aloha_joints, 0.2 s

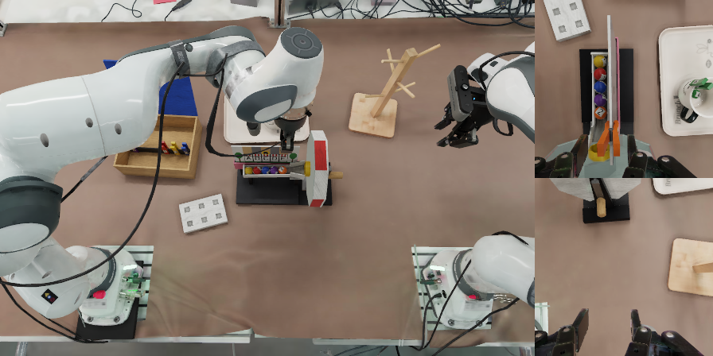R joints -7 -40 15 -151 25 110 -89, 328 -409 304, -5 22 -97, 99 -8 -7, 45. L joints -39 16 -21 -98 5 111 -151, 324 -9 284, -2 4 -100, 100 -1 -2, 42. Camera -43 27 1046, 32 1 -95, 0 -100 -1
[-0.684, 0.274, -0.374, -1.709, 0.094, 1.930, -2.642, 0.49, -0.128, -0.699, 0.268, -2.640, 0.431, 1.921, -1.555, 0.53]

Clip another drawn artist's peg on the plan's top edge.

[-0.681, 0.245, -0.375, -1.653, 0.081, 1.850, -2.630, 0.49, -0.128, -0.699, 0.268, -2.640, 0.431, 1.921, -1.555, 0.53]
